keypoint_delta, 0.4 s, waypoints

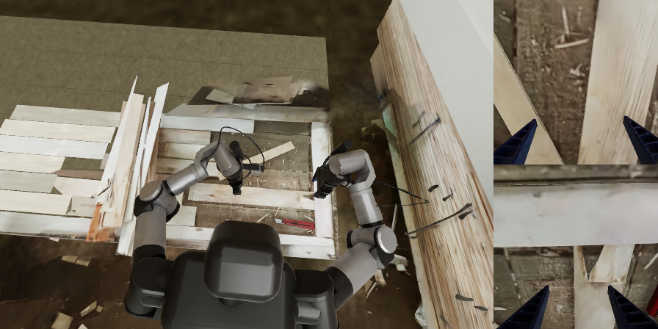R 306 1068 377, -12 99 1, -8 1 -100, 64. L -14 1090 416, 24 97 5, 6 3 -100, 94. Camera 1141, 1 91 42, 100 -1 0

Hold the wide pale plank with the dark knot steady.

R500500500500500496500500504 L491507460463500477497507496
